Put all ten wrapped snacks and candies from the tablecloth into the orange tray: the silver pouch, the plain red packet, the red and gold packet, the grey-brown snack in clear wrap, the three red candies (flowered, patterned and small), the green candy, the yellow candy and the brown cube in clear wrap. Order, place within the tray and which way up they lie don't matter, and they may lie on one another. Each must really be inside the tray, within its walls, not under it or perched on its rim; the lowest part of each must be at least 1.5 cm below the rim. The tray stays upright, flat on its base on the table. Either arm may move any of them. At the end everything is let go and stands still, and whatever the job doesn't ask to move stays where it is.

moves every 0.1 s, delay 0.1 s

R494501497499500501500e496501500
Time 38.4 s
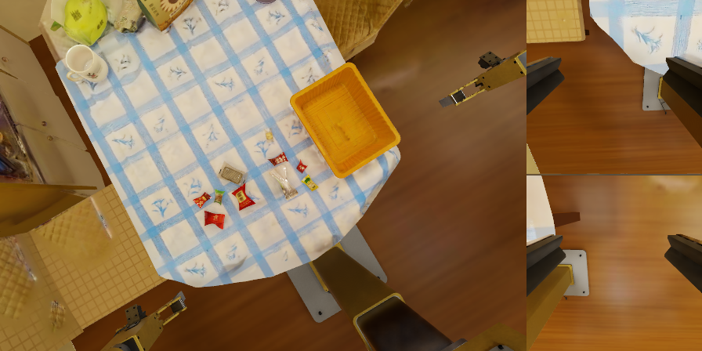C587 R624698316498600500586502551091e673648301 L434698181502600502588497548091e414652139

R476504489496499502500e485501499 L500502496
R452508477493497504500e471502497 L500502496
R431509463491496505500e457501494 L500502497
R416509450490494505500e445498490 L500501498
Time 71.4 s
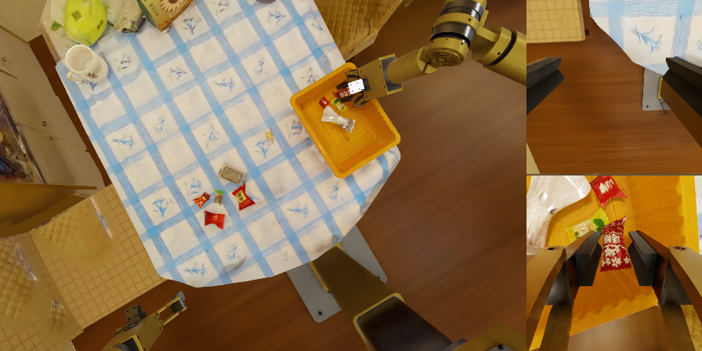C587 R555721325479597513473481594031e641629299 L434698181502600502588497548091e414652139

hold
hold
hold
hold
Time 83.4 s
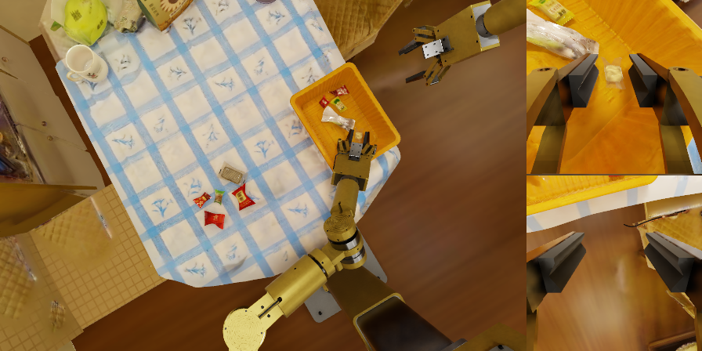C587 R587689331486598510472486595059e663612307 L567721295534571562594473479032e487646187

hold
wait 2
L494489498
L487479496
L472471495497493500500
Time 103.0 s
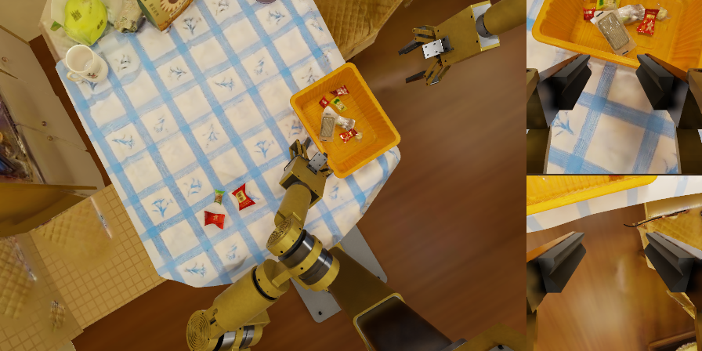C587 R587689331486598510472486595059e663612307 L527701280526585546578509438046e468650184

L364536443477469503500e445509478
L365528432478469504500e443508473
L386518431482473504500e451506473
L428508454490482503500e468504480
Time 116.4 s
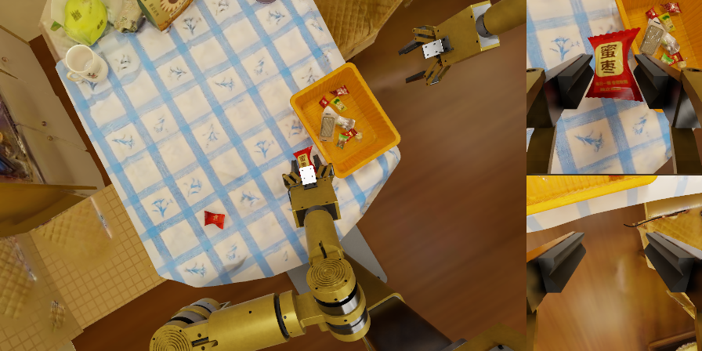C587 R587689331486598510472486595059e663612307 L522688271504587549596483522041e463625192

hold
L506502505501501499490e503504500
L521511517503502497490e514517500
L536523529505503495490e527533498
L548535532506505495490e539544493
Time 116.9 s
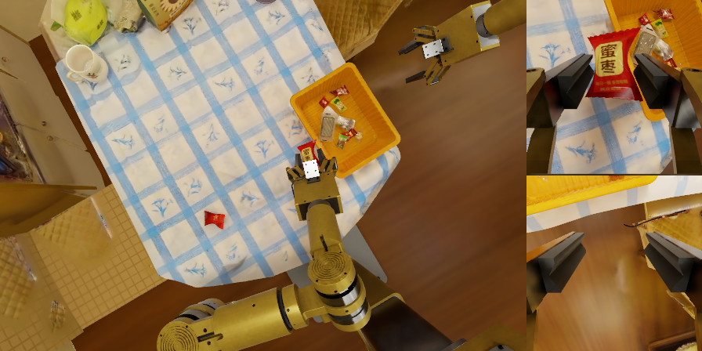C587 R587689331486598510472486595059e663612307 L529691279508584554596478519041e469632191

L554545528507506496490e546549488
L551549520506506498490e548547482
L546550509504506500490e546541479
L538542500503505501490e537531481
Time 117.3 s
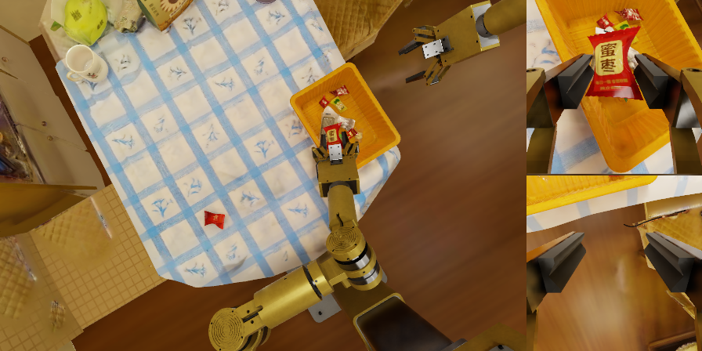C587 R587689331486598510472486595059e663612307 L546706290515578561596475509041e483647187

L526528496502504501490e523519486
L512512496e509508494
L503503497
L500500500
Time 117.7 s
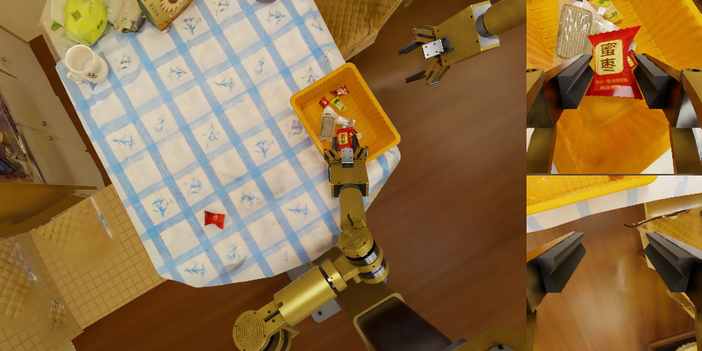C587 R587689331486598510472486595059e663612307 L555716290516576562597476504041e493655182

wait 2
L500500500500500500514
L500500500500500500514
L500500500500500500513
L500500500500500500505
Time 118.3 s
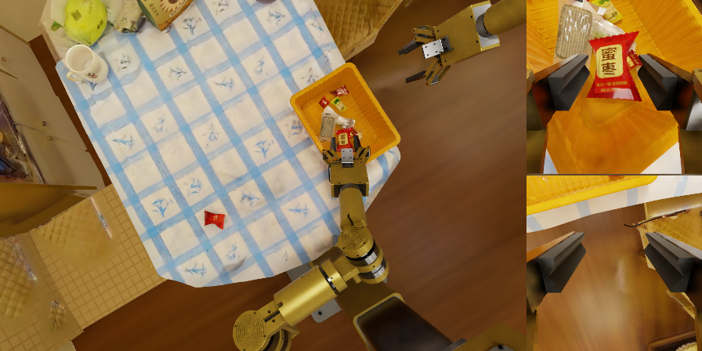C587 R587689331486598510472486595059e663612307 L555716290516576562597476504051e493655182

hold
hold
hold
L498489499
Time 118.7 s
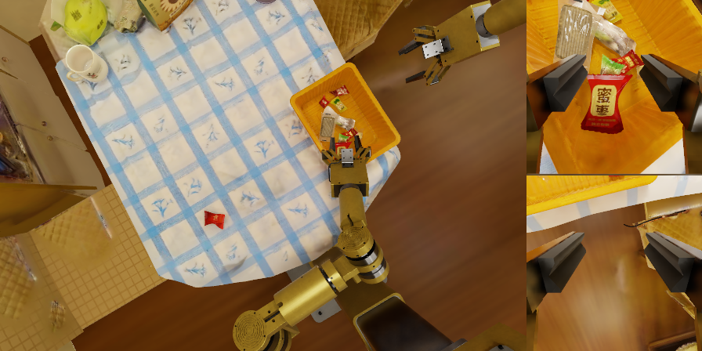C587 R587689331486598510472486595059e663612307 L555716290516576562597476504053e492654182

L495478497
L486470492497493499500
L477466487493486498500e492472516
L477468488493484498511e493468517
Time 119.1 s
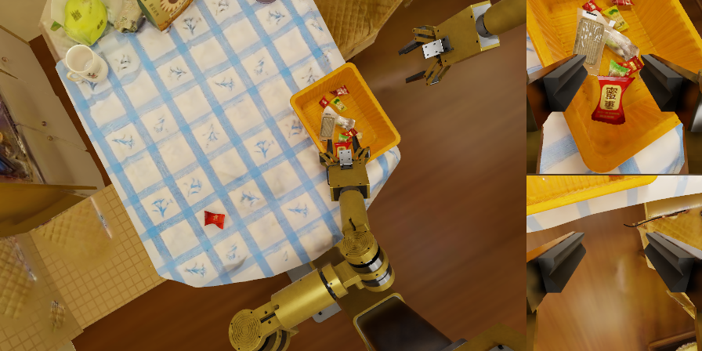C587 R587689331486598510472486595059e663612307 L550707286513579560596474513053e491651184

L474471491495484500511
L488484495497492499507
L500495500
hold
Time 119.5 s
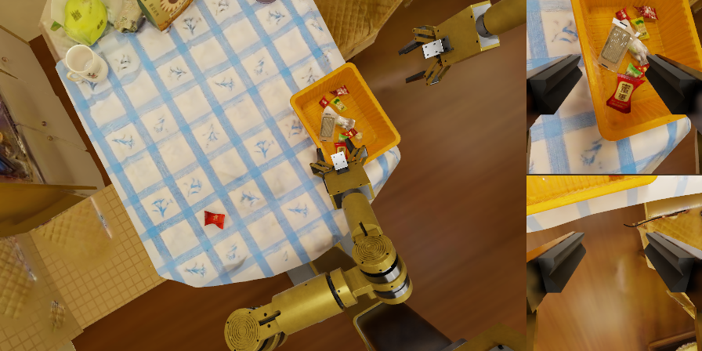C587 R587689331486598510472486595059e663612307 L542699283504583555592475531063e490643189

hold
hold
L490504497499497500500e495501500
L462515487493488497500e480504500
L427527473487478495500e460508498
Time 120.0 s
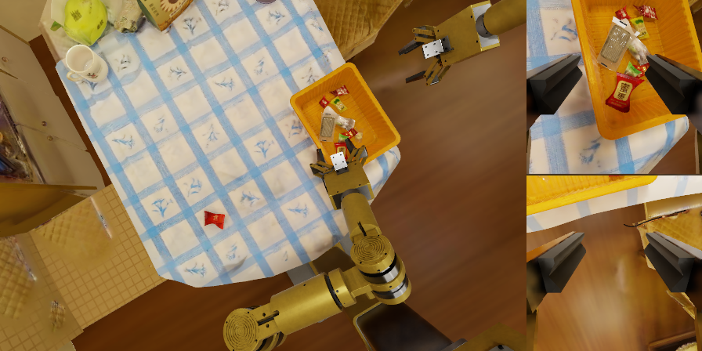C587 R587689331486598510472486595059e663612307 L540700281504584554590474535063e487643188

L401532458484470494500e443510494
L386531444482465495500e432509488
L380525430482463497500e428507482
L387516425484464499500e430506476
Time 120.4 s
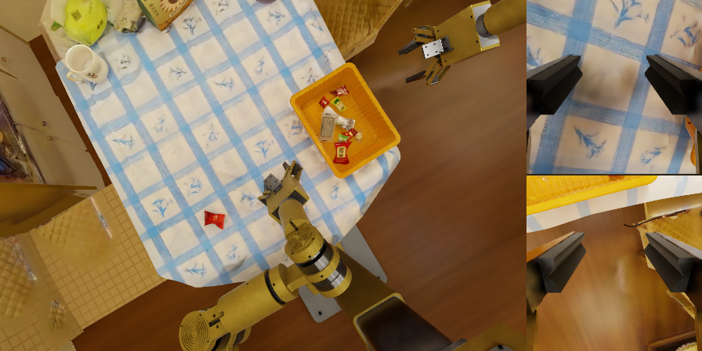C587 R587689331486598510472486595059e663612307 L499713260492595530561481577063e466646185

L404509429487469501500e440503474
L425503439489476502500e453501476
L454500462494486501500e472500484
L481499485498494500500e487500492
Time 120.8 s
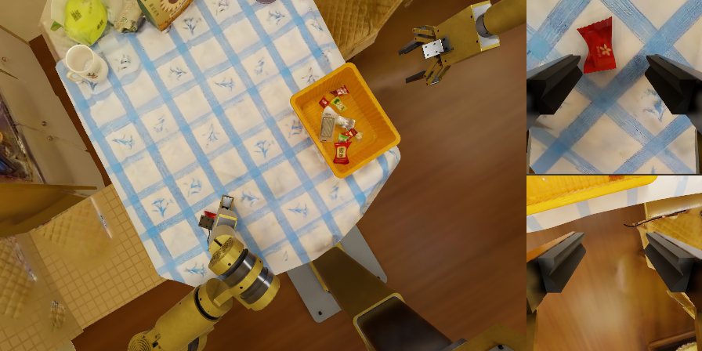C587 R587689331486598510472486595059e663612307 L462716231483598506524498597063e443647177

L495500497
hold
hold
hold
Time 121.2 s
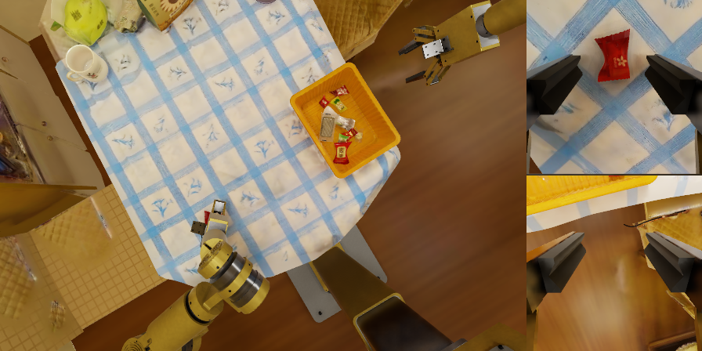C587 R587689331486598510472486595059e663612307 L461716230484599505522499597063e441647175

hold
L499506499
L498512499
L498510499
L498510499
L497513499
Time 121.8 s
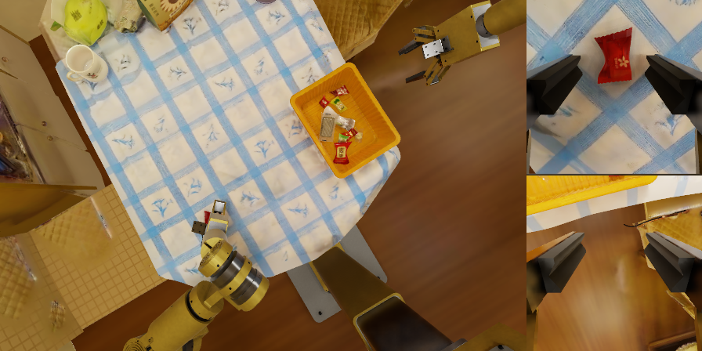C587 R587689331486598510472486595059e663612307 L461720230484599505522499598063e441649174

L497510498
L498510499
L498513500
L498510499
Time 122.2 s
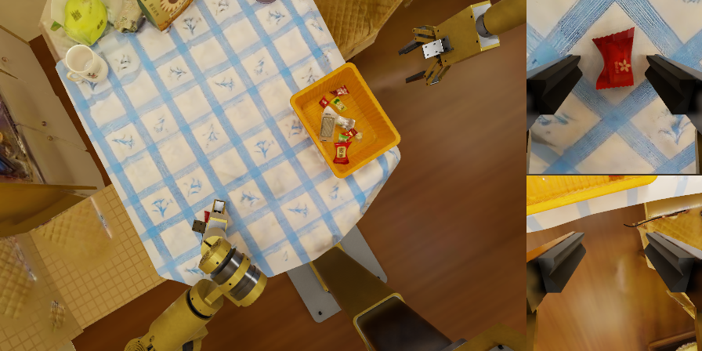C587 R587689331486598510472486595059e663612307 L460724230484599505522498598063e441651173

L498508499
L498508500
L499505499500500500460
L500502499500500500460
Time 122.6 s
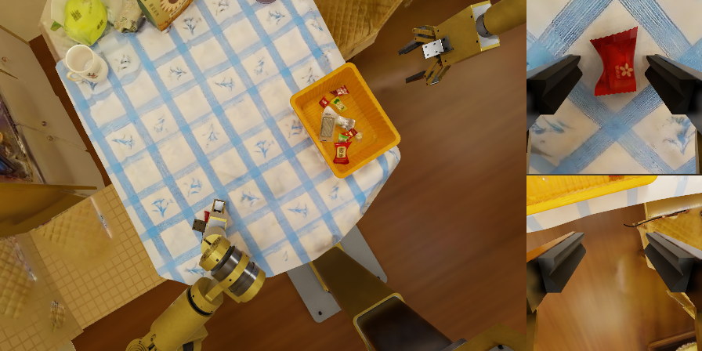C587 R587689331486598510472486595059e663612307 L459727230484599505522499598058e440652172

L500500500500500500460
L500500500500500500463
L498500499500500501465
L499500499500500500465
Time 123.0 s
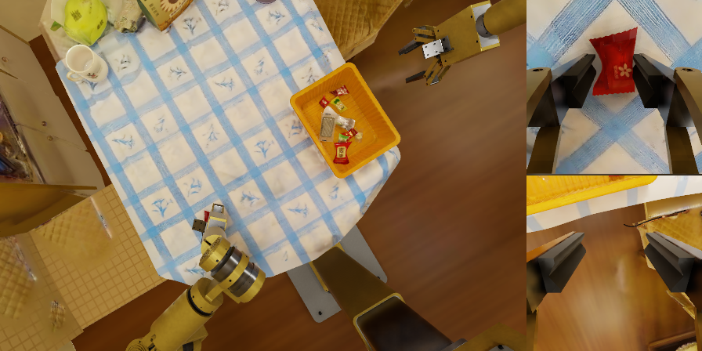C587 R587689331486598510472486595059e663612307 L459727231484599506522498597036e440652172

L500500500500500500465
L504488503
L509475506
L520465517504508502490
L529459524507515504490
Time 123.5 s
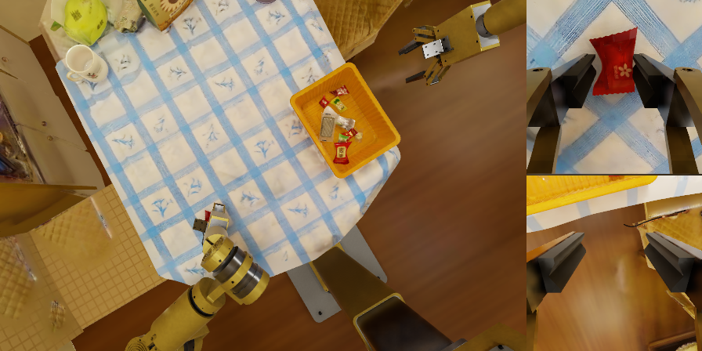C587 R587689331486598510472486595059e663612307 L462721232483598506524498597036e442649175

L535460527508516504490
L536463528509516505490
L537464528509517505490
L538465528508517505490
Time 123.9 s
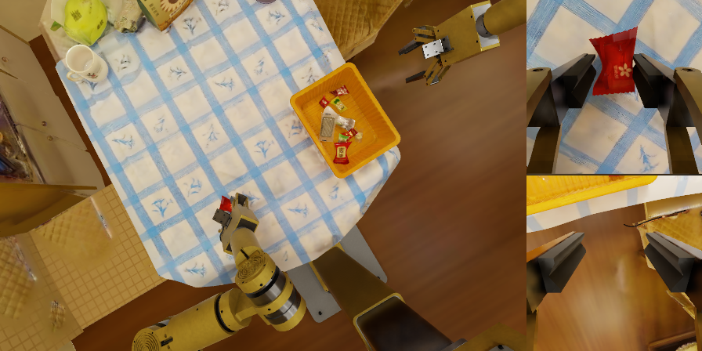C587 R587689331486598510472486595059e663612307 L475705243480596522546490588036e449642182

L537466528508516505490
L538467528509516504490
L539467529509517504490
L539468529508516505490
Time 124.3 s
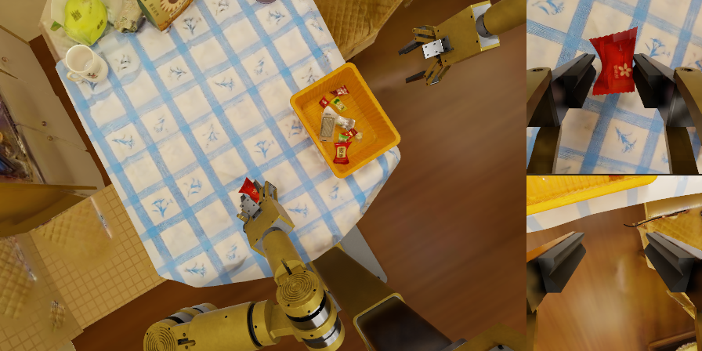C587 R587689331486598510472486595059e663612307 L490691254480590538566484573036e457634188

L535471526508516505490
L532474523509516505490
L516486511505509503490
L505497502
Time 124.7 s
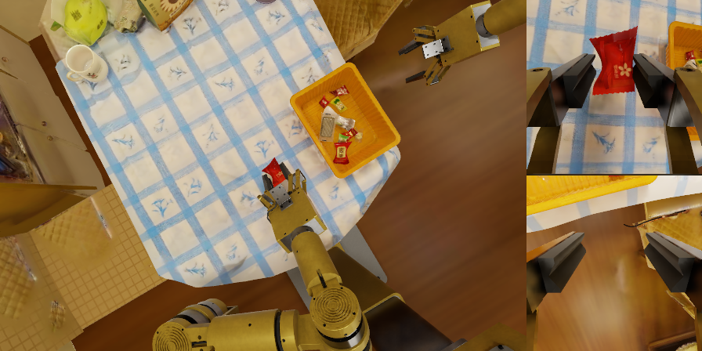C587 R587689331486598510472486595059e663612307 L504680264484584552582482555036e463628191

hold
hold
L502501503e501502500
L510505510501502498490e504506499
L521510519502505496490e507513498
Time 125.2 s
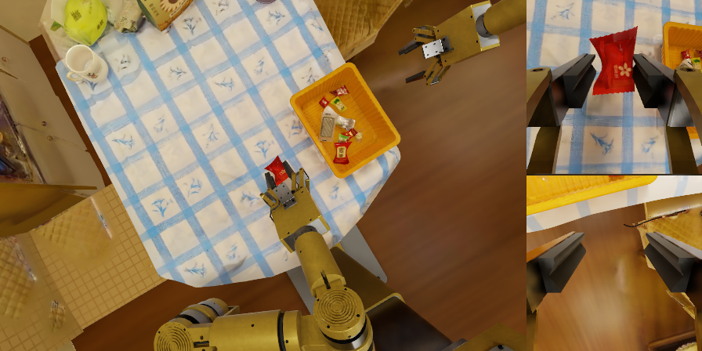C587 R587689331486598510472486595059e663612307 L505680266485583553583482553036e464629191

L529515527504507496490e512519498
L535518532505509497490e517523496
L539522537506511497490e521527495
L539524538507512498490e522530492
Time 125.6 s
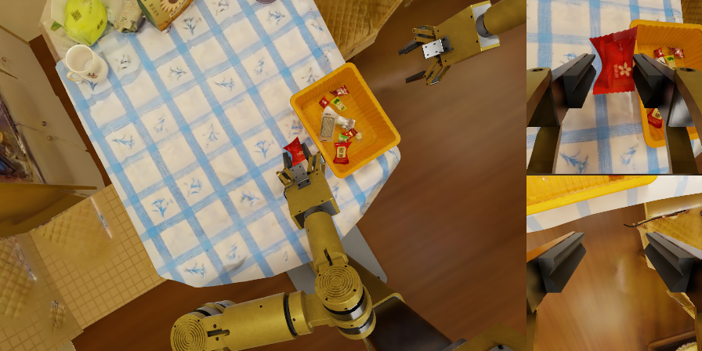C587 R587689331486598510472486595059e663612307 L518685279496580560588474540036e469636190

L538527539508513501490e525531490
L538529536509514503490e528531488
L536530530509514505490e528531485
L535532524509515507490e529530483
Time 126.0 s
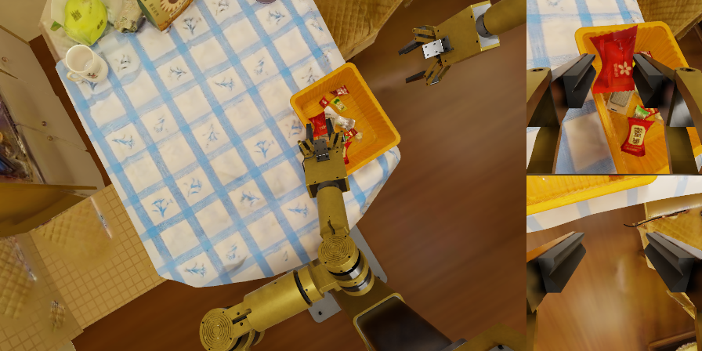C587 R587689331486598510472486595059e663612307 L534694297507570571595473517036e479649186

L534533516509515509490e527527482
L534534509508515509490e525524482
L533534503507515510490e524521482
L528532498505512509490e521516484
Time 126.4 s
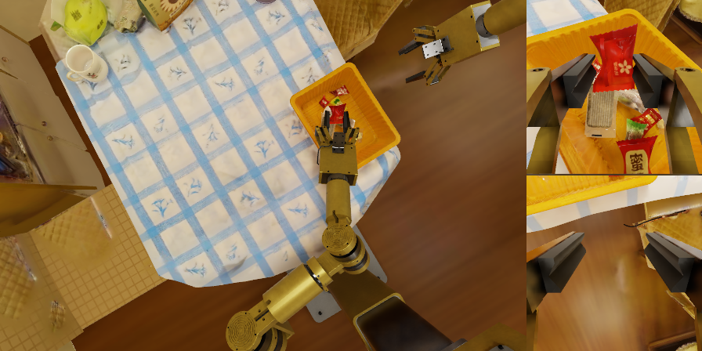C587 R587689331486598510472486595059e663612307 L548706305515560578599487491036e490659179

L527527495504511508490e518513486
L521520494503509506490e512509489
L513513495502505503490e507506493
L505506497e503503497
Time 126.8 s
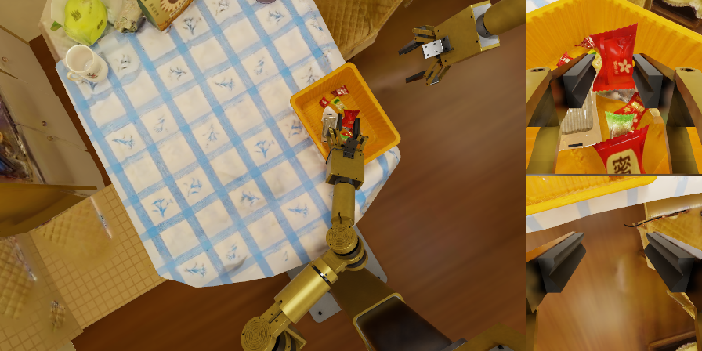C587 R587689331486598510472486595059e663612307 L557714305521557579597499475036e496664174

L501502499
hold
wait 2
L500501500500500500514
L500501500500500500514
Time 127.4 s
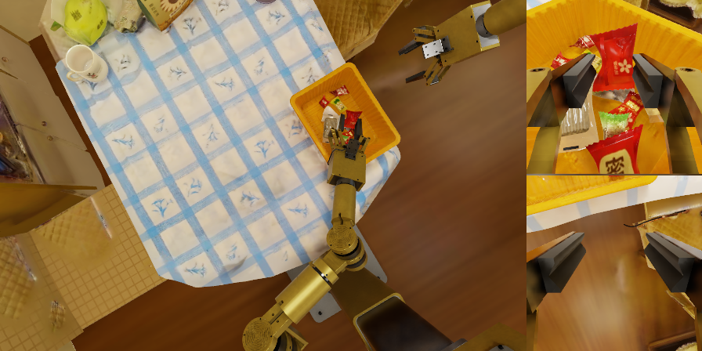C587 R587689331486598510472486595059e663612307 L559715304522556580597499474037e497665174

L500500499500500500513
L500500500
hold
hold
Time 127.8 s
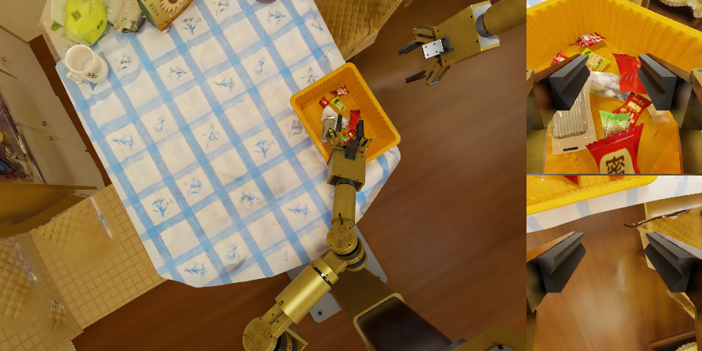C587 R587689331486598510472486595059e663612307 L558715304522557579597499474049e497665174

hold
L499489498
L498478496
L495468489496500501500
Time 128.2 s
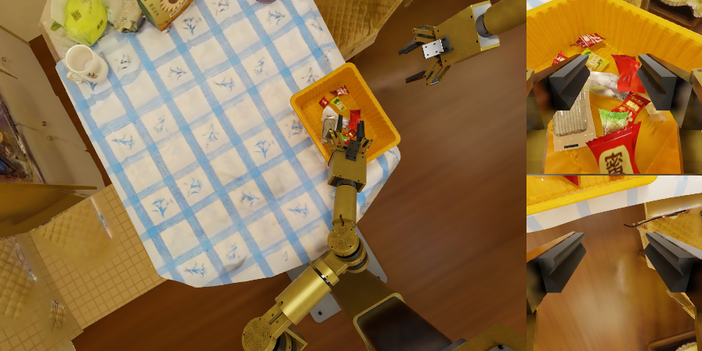C587 R587689331486598510472486595059e663612307 L559711303522557579597499474049e495663175

L493464482492500502500e479477522
L492460479492500501500e476472525
L486461478493501503500
L487465475492501503508
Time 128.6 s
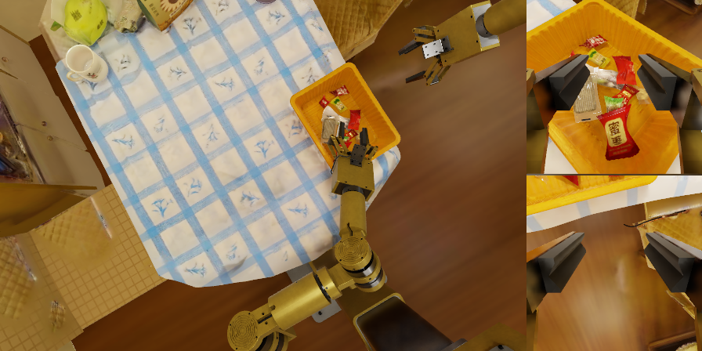C587 R587689331486598510472486595059e663612307 L555700294520567572597498475049e489656181

L488467473492500502508
L489472474492500502509e486470517
L491475477492501502505e486465518
L490483492497500503500
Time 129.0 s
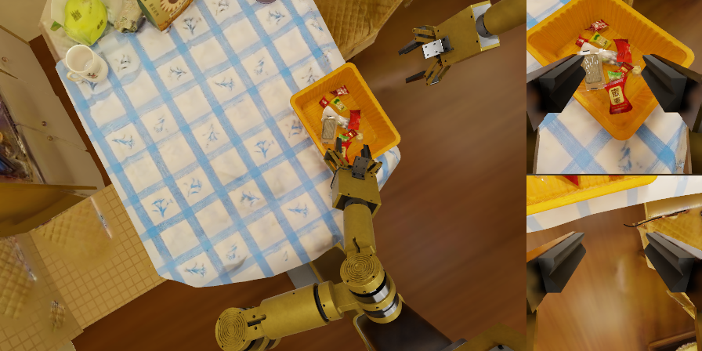C587 R587689331486598510472486595059e663612307 L551689282518577561597498474058e485647187

L497492501
hold
hold
hold
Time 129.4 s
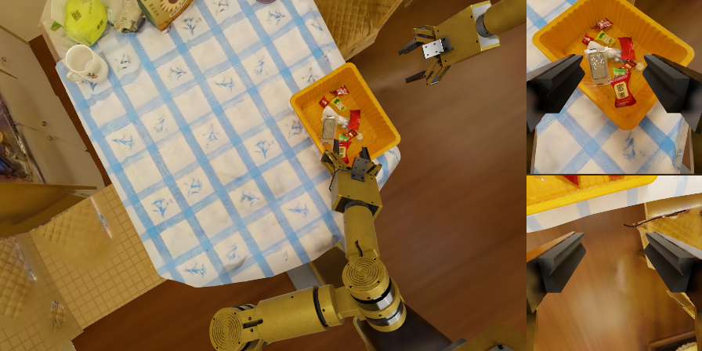C587 R587689331486598510472486595059e663612307 L549686281517578561597499474059e483643189

hold
hold
hold
hold
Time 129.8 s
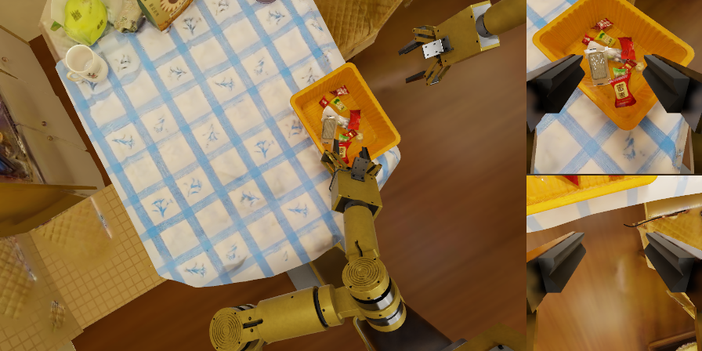C587 R587689331486598510472486595059e663612307 L549686281517578561597499474059e483643189

hold
hold
hold
hold
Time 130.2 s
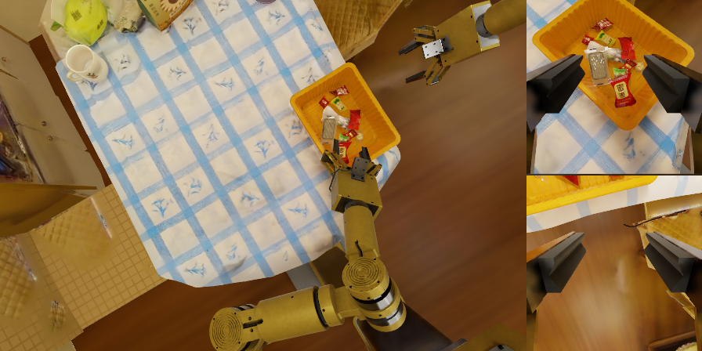C587 R587689331486598510472486595059e663612307 L549686281517578561597499474059e483643189

hold
hold
hold
hold
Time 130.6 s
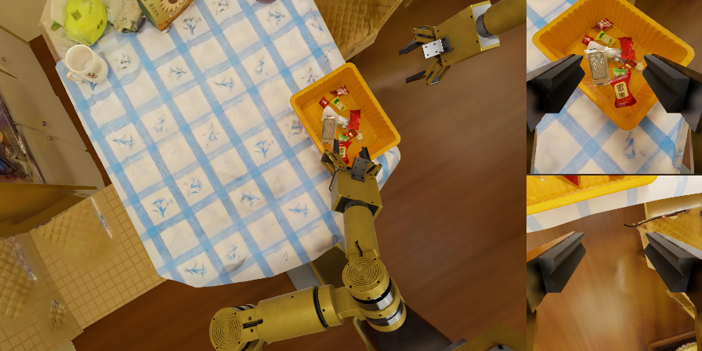C587 R587689331486598510472486595059e663612307 L549686281517578561597499474059e483643189

done
